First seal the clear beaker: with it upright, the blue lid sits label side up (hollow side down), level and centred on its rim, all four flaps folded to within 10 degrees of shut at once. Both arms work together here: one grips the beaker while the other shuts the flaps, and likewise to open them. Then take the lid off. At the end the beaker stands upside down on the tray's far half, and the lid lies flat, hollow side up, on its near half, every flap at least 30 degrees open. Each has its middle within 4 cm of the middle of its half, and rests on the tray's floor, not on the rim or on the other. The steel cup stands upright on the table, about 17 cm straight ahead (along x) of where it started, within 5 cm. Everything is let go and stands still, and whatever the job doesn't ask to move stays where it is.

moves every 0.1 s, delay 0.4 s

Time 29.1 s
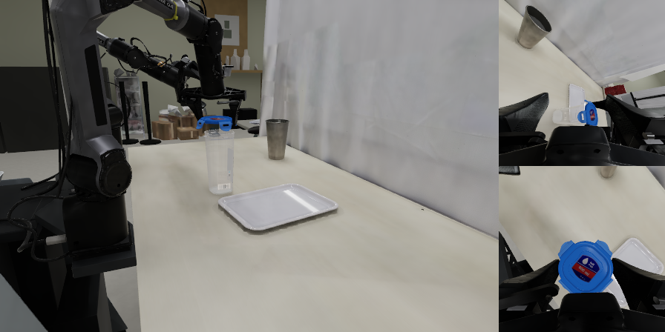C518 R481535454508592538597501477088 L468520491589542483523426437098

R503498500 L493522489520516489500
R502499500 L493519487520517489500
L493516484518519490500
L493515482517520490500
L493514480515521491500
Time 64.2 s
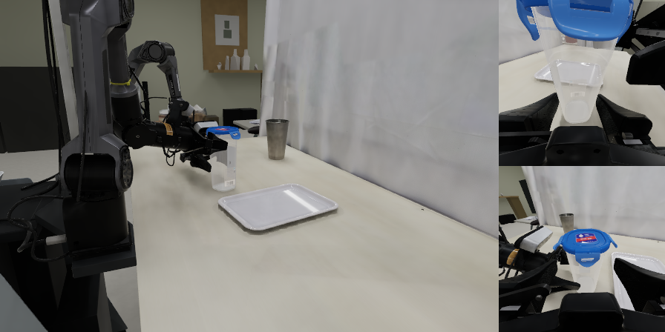C518 R477550453569525568570500428098 L479568463562532428424501435065

R492506490499498502500 L500500500500500500516
R484512480497495503500 L500500500500500500516
R485523479494493505500 L491498512501500501522
R491531484493492507500 L482496523502500502512
R495524493495493505500 L485496521502499501506
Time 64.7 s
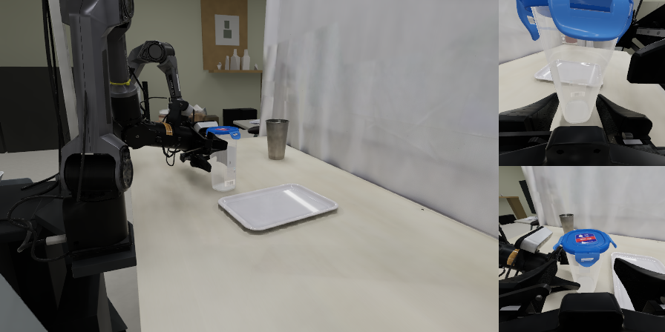C518 R477550452569525568570500428098 L479568463562532428424501435066

R500529503494494505500 L485490520501499500510
R506535509493495505500 L484485521501499499510
R513534518495497503500 L486472517499498498505
R517526526498498502500 L489465511498497497500
R513513523 L494473504498497498500
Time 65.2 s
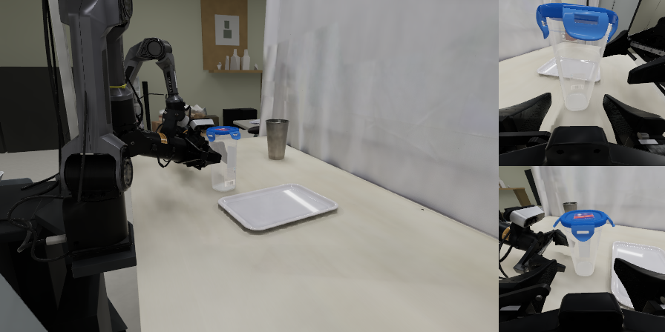C518 R473557446562533571575501434098 L474567468561535429424500435092

R513507520502499499500 L500476499497495499500
R512504517 L503479496497494499500
R512504517502499498500 L505479495497493499500
R509502514 L505486496498494500500
R505502509501499499491 L507492496499495501500
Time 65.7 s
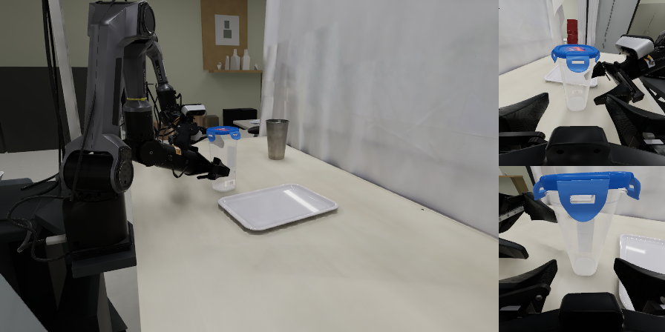C518 R478568451559539571577500436098 L469556472564531430425503434099

R503502506500499499491 L508496495499496501500
R502502504500499500482 L509496495499497501500
R502502503500500500482 L510496496
R502502503500500500482 L511495496
R502502503500500500482 L511494496
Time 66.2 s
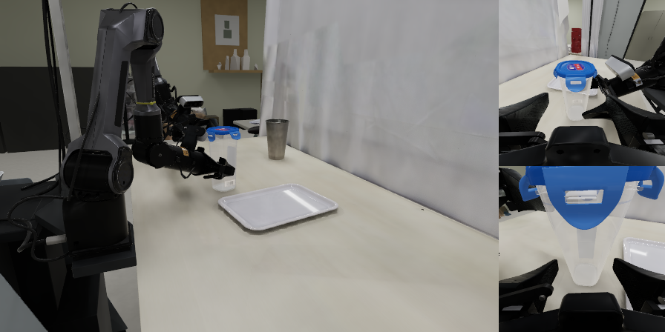C518 R481568456559537572577500436092 L470549470568527432429502430099

R501501502500500500482 L511494496500497500500
R501501502500500500482 L510495497500497500500
R500501501499500500491 L508497499
R500501501499500500491 L507498501
R500501500499499500491 L506498502
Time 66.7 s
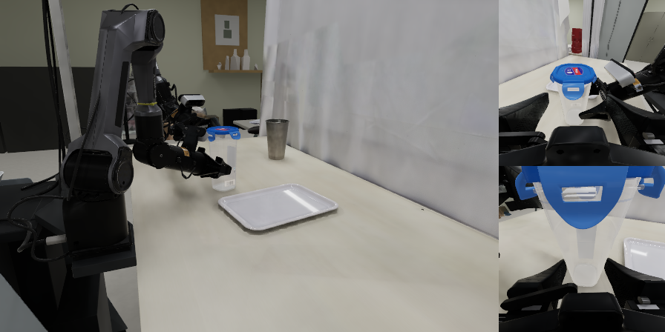C518 R481569456559536572577500437065 L472548467569527432429502429099

L506498501
L506498501
L505498501
L503499501
hold
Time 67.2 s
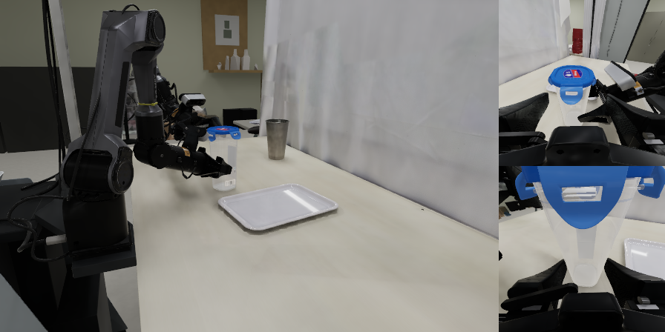C518 R482569457559536572577500437065 L473547466569527433430502428099

hold
hold
hold
L506498498500499500494
L512497495500498500494
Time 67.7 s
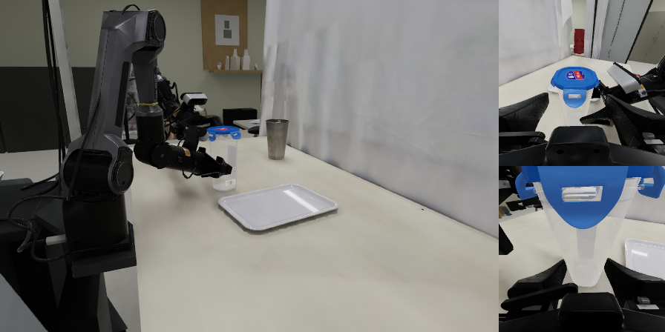C518 R482569457559536572578500437065 L474547467570527434431502427099

L511497496500498500488
L506499498500499500488
L502502500500499501488
L500503500500500501488
L500503500500500501488
L500502500500500501489
L500502500500500501494
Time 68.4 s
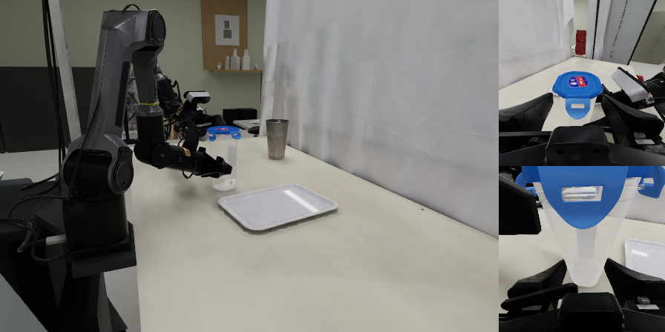C518 R482569457559536572578500437065 L477545466572527435433502426082

L500502500
hold
hold
hold
L502502498
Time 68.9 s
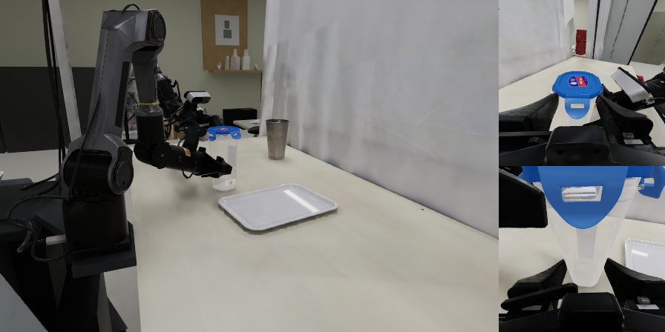C518 R482569457559536572578500437065 L477545465572527436433502426066

L505502496
L507502494500500500507
L508502494500500500507
L507503494500500500505
L506504494
L505504494
L506505494
L504503497
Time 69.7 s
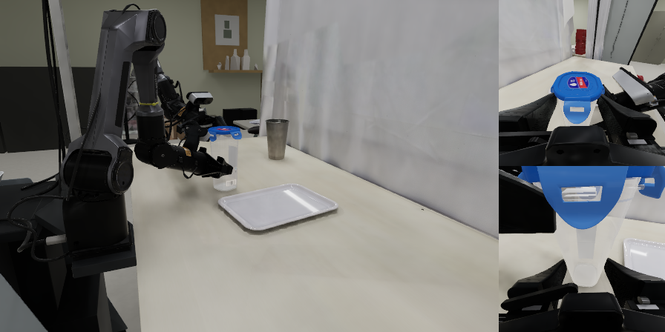C518 R482569456559536572577500437065 L479546464571527435432502426072

L502502498
hold
hold
L501500500500500499509
L501500500500500499509
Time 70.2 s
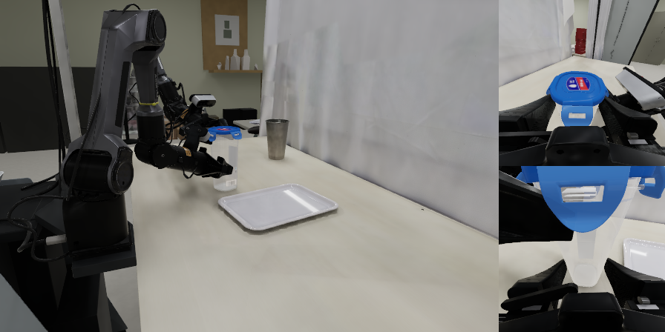C518 R482569456559536572577500436065 L481547462571527435432501426073

L500499500500500499514
L500498500500500499510
L500498500500500499514
L499498500500500500510
L495499503500500500505
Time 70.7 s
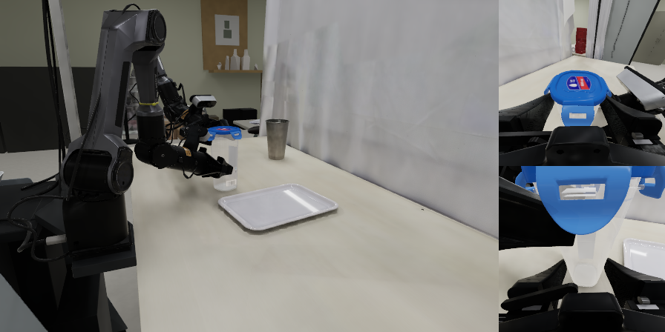C518 R482569456559536572577500437065 L482548462571528435433501426083

L492499506
L492499506
L491498507
L491497508
L490497508
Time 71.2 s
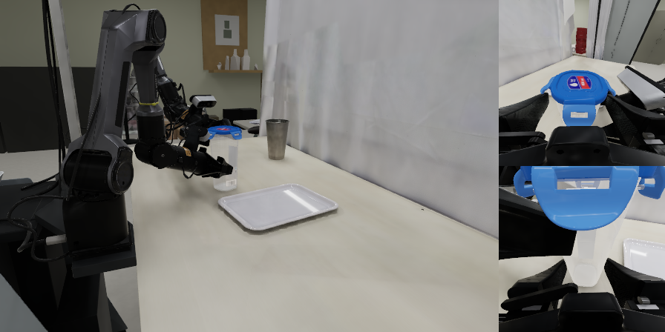C518 R482569456559536572577500437065 L481548462571528436433501426099

L490497507
L490497507
L490498507
L491498506
L494497503
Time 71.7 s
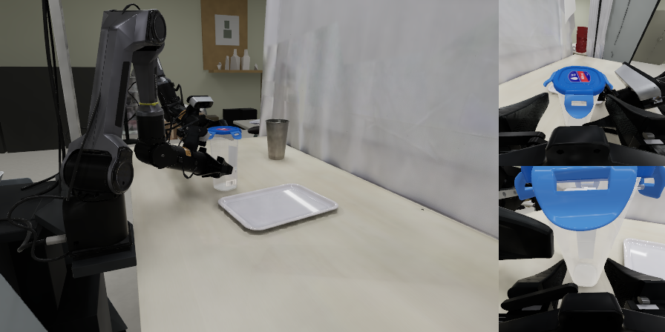C518 R482569456559536572577500437065 L479549465571528436433501426099

L496496501
L496496501
L496497501
L496497501
L497498501
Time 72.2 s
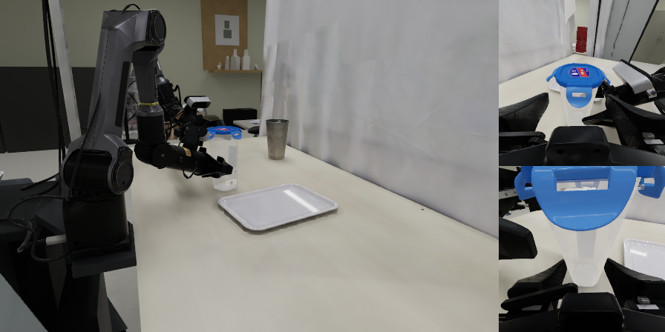C518 R482569456559536572577500437065 L477549466571528436433501426099

L499498500
hold
hold
hold
hold
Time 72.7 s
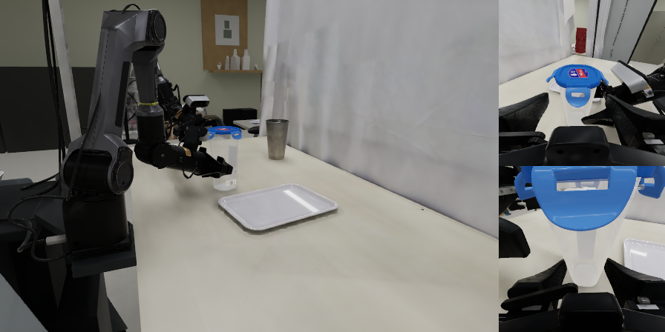C518 R482569456559536572577500437065 L476548467571528435433501426099

R500500500500500500514 L492496505503494504500
R500500500500500500507 L485492509506487509500
R498500498500500500516 L483489515508482514500
R498497497501501500511 L484488519508479517500
R494495491501501500517 L490488521507479519500
R491491485501501500511 L494487520507479519500
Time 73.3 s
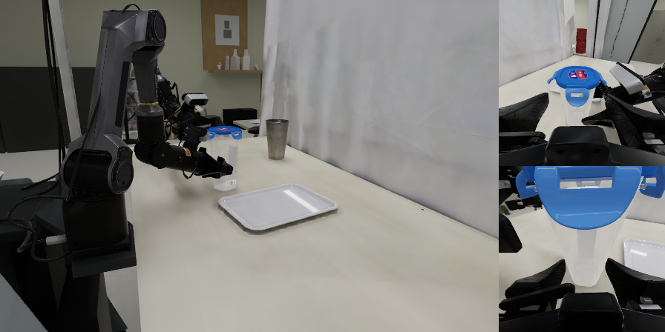C518 R482569456559537572578500437071 L474546467573529438434503425099

R486484477502501500510 L502486516506479520500
R483478472503502500505 L507483512506480520500
R489481480503502499500 L506489507503485514500
R490480479503502499500 L506492503503487514500
R487478476503502499500 L508492498502487515500
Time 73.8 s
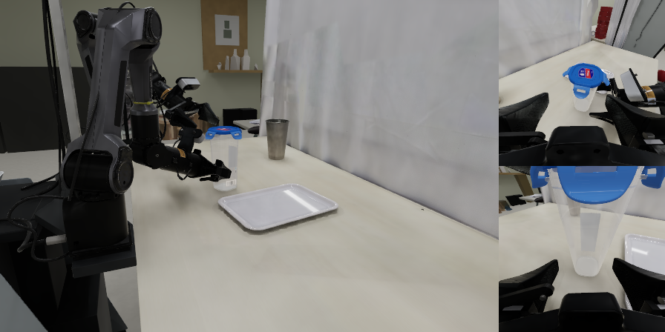C518 R478570453556540572579499439095 L469539473578550462454502411099

R487480476503502499500 L508492496503489514500
R495487484 L509497491504488517500
R501493493 L510500486504486520500
R503495498 L510503480503485521500
R503495499 L506504479502486520500
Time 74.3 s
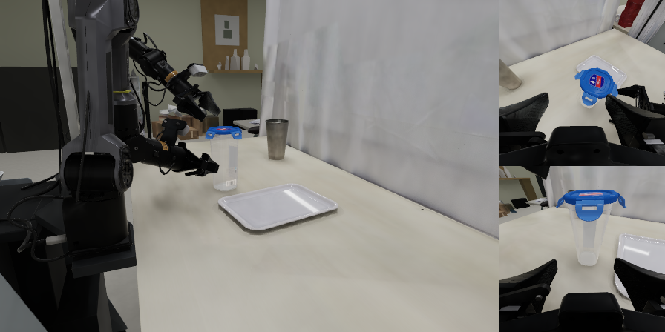C518 R470562444556538574580500440098 L473532475573565480473501404099

R503495499 L502506481501488517500
R503495500 L499507488501491512500
R503496500 L498506489500493510500
R502497500 L498505490500493509500
R501498500 L497504488500494509500
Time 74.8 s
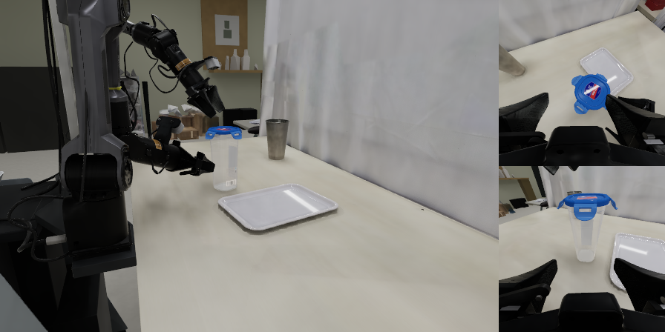C518 R469561440557538573579500439098 L479530469559580494489501401099

L496504488500494509500
L496505489500494509500
L497505489499494508500
L497505490499495508500
L496504493500496506500
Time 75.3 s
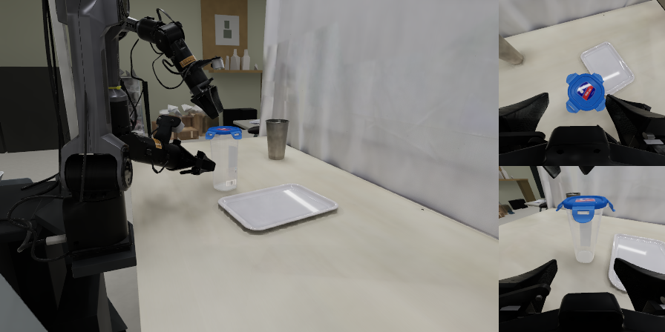C518 R469560440557538573578500438098 L479531465551586499498501400099

L496504495500498504500
L496504497500498503500
L497504497500499503500
L497504497501499503500
L497504497
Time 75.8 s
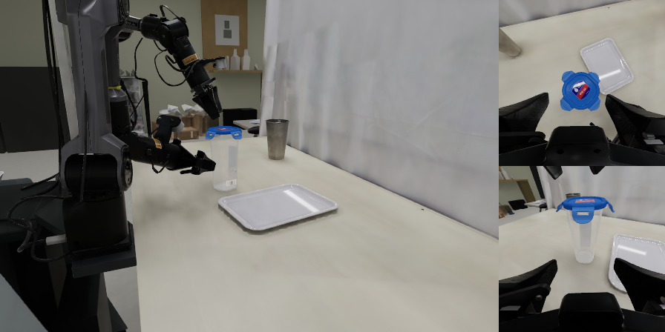C518 R469560440558537573578500438098 L479531462545589501503500400099

L497503498
L498502499
hold
hold
hold
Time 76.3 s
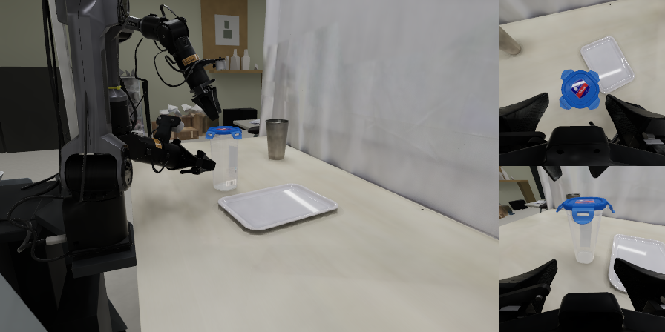C518 R469560440558537573578500438098 L479531461543590502504500400099

L506509498
L510516497
L512519497499500499500
L513516498
L512514499
L510512501
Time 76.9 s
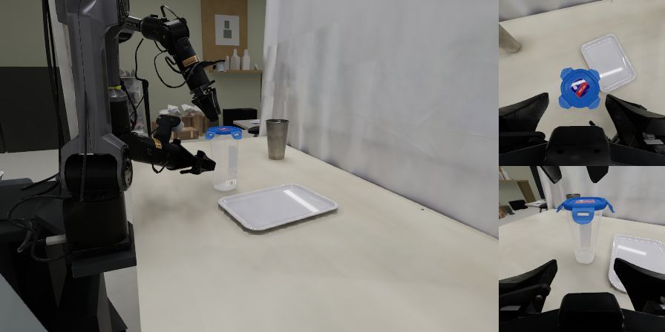C518 R469560440558537573578500438098 L479533461542591503504501400099

L509511503
L508510503
L507510504
L507510503
L507509504
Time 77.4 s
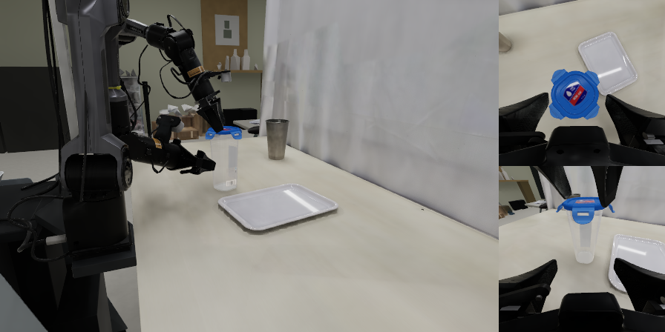C518 R469560440558537573578500438098 L482539459542591501504500400099

L506506504
L505503504
L504502504
L503502504
L503502504501500498495
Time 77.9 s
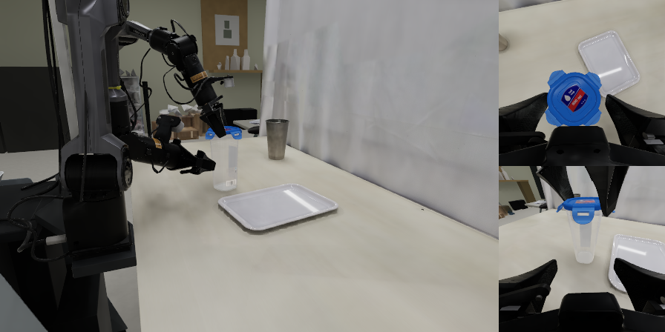C518 R469560440558537573578500438098 L483542459542591501504499400099

L503501504501500498495
L503501503501500498491
L502500502500500499491
L501500501500500499491
L500499500500500500491
L500500500500500500495
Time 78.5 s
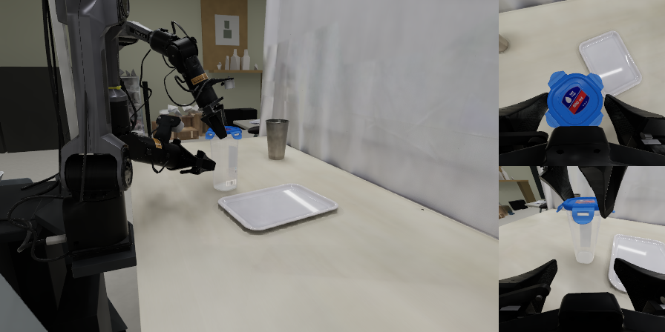C518 R469560440558537573578500438098 L484543459543590502504500400093

L499500500500500500495
L499499500500500500495
L500499500500500500505
hold
hold
